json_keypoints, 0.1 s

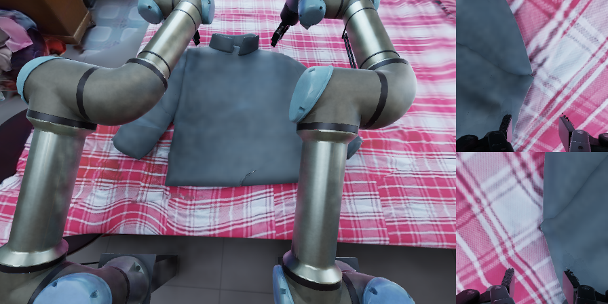R 930 -197 63, 17 18 -97, -83 56 -5, 52. L 931 166 64, 18 -18 -97, 81 59 4, 52. Camera 127 10 695, 39 0 -92, 2 -100 1
{"right": {"points": [909.2, -217.8, 178.9, 959.7, -216.8, 64.2, 899.7, -176.6, 60.9]}, "left": {"points": [908.5, 187.7, 179.6, 959.9, 187.3, 65.2, 901.3, 144.9, 62.0]}}

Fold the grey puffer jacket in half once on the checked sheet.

{"right": {"points": [911.1, -218.0, 159.3, 962.2, -216.3, 44.9, 902.3, -176.1, 41.6]}, "left": {"points": [910.3, 188.4, 160.2, 961.9, 187.9, 46.0, 903.2, 145.5, 42.7]}}
